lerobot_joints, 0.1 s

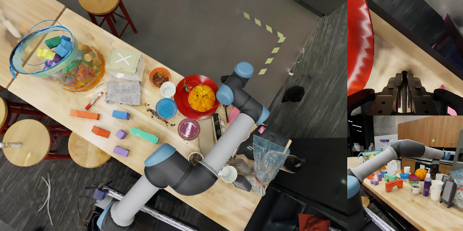R joints -198 -27 36 -82 -102 -47, 778 -168 25, -33 -11 -94, 49 -87 -7, 6. Camera 497 30 1078, 11 4 -99, 38 -92 0
{"j1.pos": -198.1, "j2.pos": -27.4, "j3.pos": 35.7, "j4.pos": -81.6, "j5.pos": -102.2, "j6.pos": -46.8, "grip.pos": 7}

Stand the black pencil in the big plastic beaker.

{"j1.pos": -198.1, "j2.pos": -27.6, "j3.pos": 35.4, "j4.pos": -81.0, "j5.pos": -102.3, "j6.pos": -46.8, "grip.pos": 0}
